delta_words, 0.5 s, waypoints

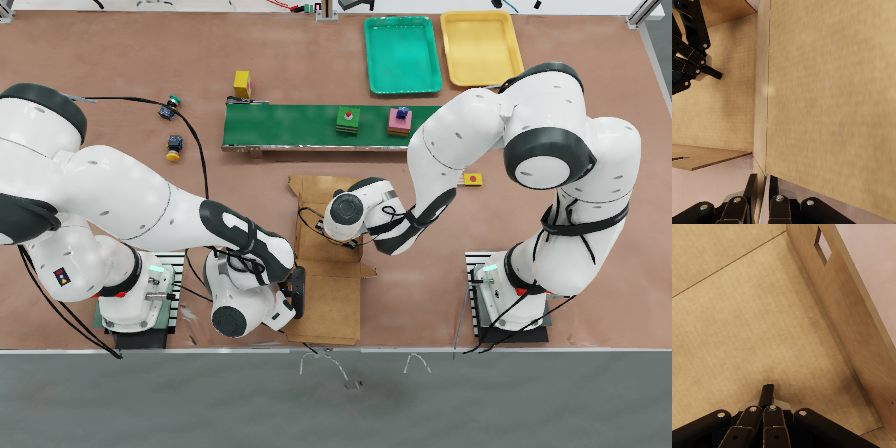R 10 1108 333, -6 99 12, 86 11 -50, 0. L -120 1060 222, 21 87 45, -1 47 -89, 14. Camera 1124, 1 95 33, 100 -1 0

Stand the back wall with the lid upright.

R right 2 down 8 near 5 tipnear 1 tipright 1 L up 2 away 3 cw 1 close 14
